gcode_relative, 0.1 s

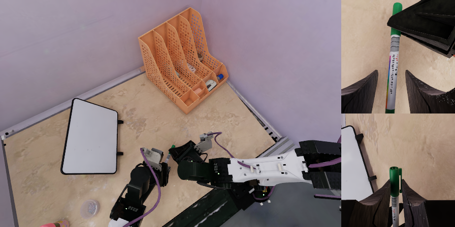R 263 -86 69, 85 1 -52, -49 -35 -80, 15. L 229 -22 53, 37 -75 -54, -78 -57 26, 39. Camera 138 -2 740, 37 -22 -90, -53 -85 -1

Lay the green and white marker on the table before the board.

T1 G91 G1 X0.0 Y0.0 Z0.0 A0.0 B0.0 C0.0 S0.0
T2 G91 G1 X-1.6 Y-0.2 Z-0.2 A0.1 B-0.1 C-1.1 S0.0
